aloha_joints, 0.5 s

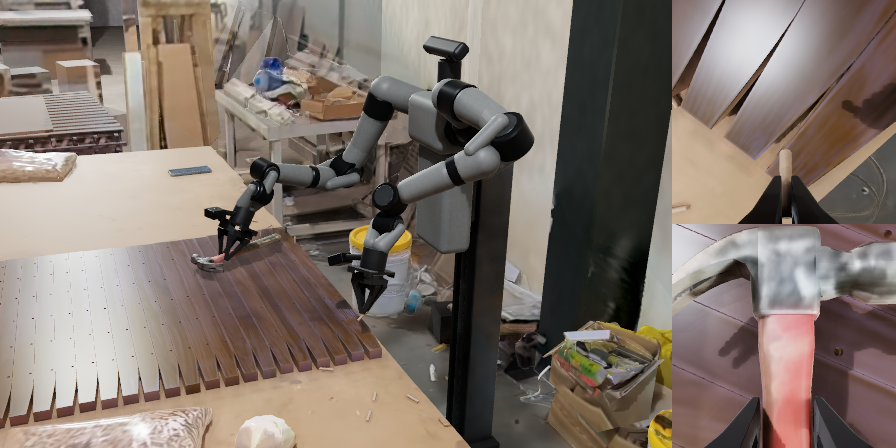R joints -17 15 -16 -101 15 73 -8, 568 -108 74, 50 23 -84, 41 -91 0, 22. L joints -43 82 -65 -126 25 56 -12, 353 345 93, 28 18 -94, -79 -52 -33, 4. Camera 902 1708 826, -31 -89 -34, -94 34 0
[-0.755, 1.437, -1.135, -2.196, 0.443, 0.980, -0.207, 0.05, -0.293, 0.254, -0.283, -1.762, 0.269, 1.272, -0.135, 0.25]

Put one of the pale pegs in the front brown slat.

[-0.851, 1.295, -1.258, -2.232, 0.203, 1.185, -0.403, 0.02, -0.427, 0.168, -0.420, -1.583, 0.216, 1.165, -0.233, 0.00]
